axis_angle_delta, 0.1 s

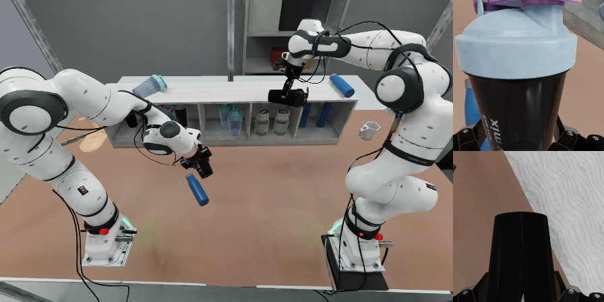R 541 -267 379, -8 16 -98, 91 -39 -14, 77. L 281 145 169, 38 -20 -90, 35 -87 34, 77. Camera -441 -3 967, 71 2 -70, 2 -100 -1

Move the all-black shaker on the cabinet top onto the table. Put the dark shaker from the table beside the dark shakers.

right position: -2.9 2.4 -1.1; rotation: 0.06 0.01 1.00 7.1; gripper: 3.7
left position: 2.4 1.9 1.6; rotation: 0.21 -0.86 -0.47 5.6; gripper: 3.8
